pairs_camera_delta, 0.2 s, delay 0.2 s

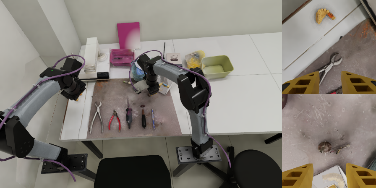R 51 -26 989, -4 45 89, -46 -80 38, 36. L -314 -3 862, -8 24 97, 58 -78 24, 22. Camera 891, -2 -53 -85

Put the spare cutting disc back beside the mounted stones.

R: position x=-3 y=+10 z=+10 rotation rx=-1.7 ry=+0.4 rz=-1.6 grip=+10 | L: position x=+0 y=+0 z=+0 grip=-1
